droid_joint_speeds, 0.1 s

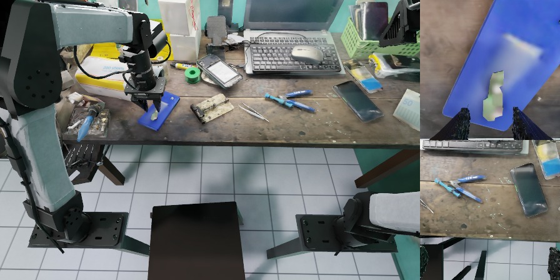R joints -13 77 99 -84 -7 -13, 278 -353 316, 48 2 -88, 2 -100 -1, 94. L joints -20 118 87 -64 2 -19, 338 181 44, -10 1 -100, -3 -100 0, 35. Camera -82 0 567, 51 1 -86, 1 -100 0

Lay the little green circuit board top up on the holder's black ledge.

[0.00, 0.00, 0.00, 0.00, 0.00, 0.00, 0.00, 0.00, 0.00, -0.02, 0.04, 0.01, 0.00, 0.63]
